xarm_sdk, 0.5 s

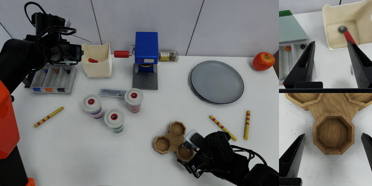R 190 -160 34, 41 40 -82, 71 -71 1, 82. L 504 250 174, 69 -7 -72, -11 -99 -1, 49. Camera 56 0 656, 50 2 -86, 3 -100 0
right.set_servo_cartesian([189.6, -159.5, 34.4, 179.4, -34.8, 45.5])
right.set_gripper_position(736)
left.set_servo_cartesian([503.6, 250.4, 174.0, -179.1, -44.2, -6.8])
left.set_gripper_position(446)

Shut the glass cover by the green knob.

right.set_servo_cartesian([192.1, -156.4, 19.9, 179.5, -34.3, 45.5])
right.set_gripper_position(379)
left.set_servo_cartesian([514.0, 332.7, 191.3, -179.6, -53.8, -2.3])
left.set_gripper_position(452)
